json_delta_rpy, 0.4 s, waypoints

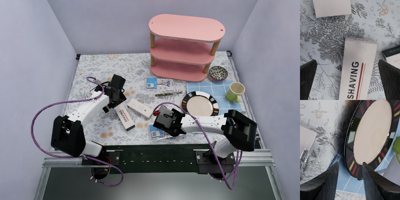R 201 -150 72, 73 -24 -64, 50 -46 73, 31. L 279 245 97, 42 31 -85, 61 -79 1, 83. Camera -185 18 943, 50 2 -87, 0 -100 -2

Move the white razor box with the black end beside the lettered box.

{"right": {"position": {"x": -28.0, "y": -24.0, "z": -36.0}, "rotation": {"roll": -10.9, "pitch": -4.7, "yaw": 1.9}, "grip": 0.33}, "left": {"position": {"x": 68.1, "y": 79.9, "z": 6.0}, "rotation": {"roll": -0.5, "pitch": 2.3, "yaw": 4.3}, "grip": 0.94}}
